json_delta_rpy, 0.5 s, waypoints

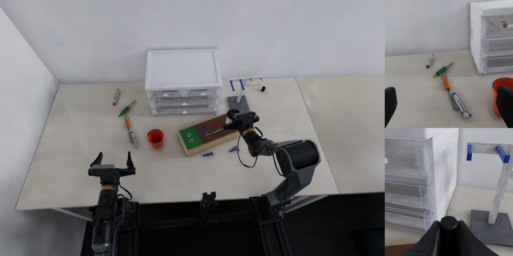R 390 -198 158, 94 23 -26, 24 -97 -1, 15. L 182 303 203, 98 4 -19, 2 -100 -10, 98. Camera -159 30 990, 50 -3 -87, -5 -100 1

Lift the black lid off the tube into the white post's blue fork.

{"right": {"position": {"x": 1.0, "y": 0.2, "z": 24.6}, "rotation": {"roll": 0.1, "pitch": -0.5, "yaw": 0.0}, "grip": 0.09}, "left": {"position": {"x": 19.3, "y": 1.3, "z": -1.1}, "rotation": {"roll": -1.5, "pitch": 7.4, "yaw": 0.5}, "grip": 0.91}}
